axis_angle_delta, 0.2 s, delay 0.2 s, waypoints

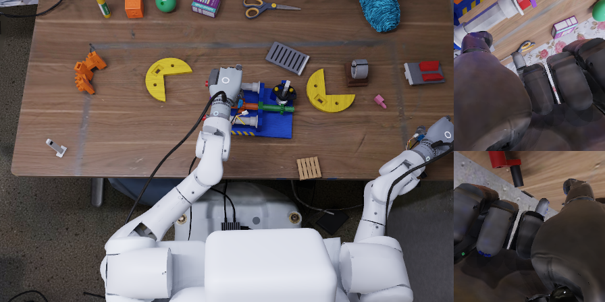R 419 -580 70, 34 -24 -91, -16 94 -31, 30, tips -58 -148 230, -55 -185 229, -25 -142 130, -7 -151 124, 12 -154 121. L 553 6 128, 42 -7 -90, 90 17 41, 35, tips -55 143 227, -55 188 228, -20 146 129, -1 148 123, 18 153 118. Camera -14 54 1279, 29 -1 -96, -2 -100 0

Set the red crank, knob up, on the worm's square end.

right position: -1.5 -5.0 -0.4; rotation: 0.70 -0.22 -0.68 15.4; gripper: 3.3; thumb: 0.0 -0.1 0.0; index: 0.0 0.0 0.0
left position: 0.0 0.0 0.0; rotation: 0.78 0.21 -0.59 0.2; gripper: 3.6; thumb: 0.0 0.1 0.0; index: 0.1 -0.2 0.0
